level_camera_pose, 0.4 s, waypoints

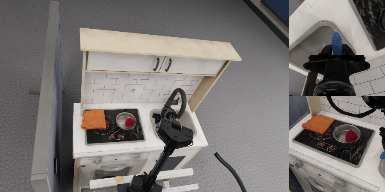R 292 818 576, 9 96 25, -92 -2 40, 24. Camera 943, 19 73 65, 97 -25 0
R573705394509596525408498540024

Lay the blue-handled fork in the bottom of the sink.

R580707399519595523425499566000
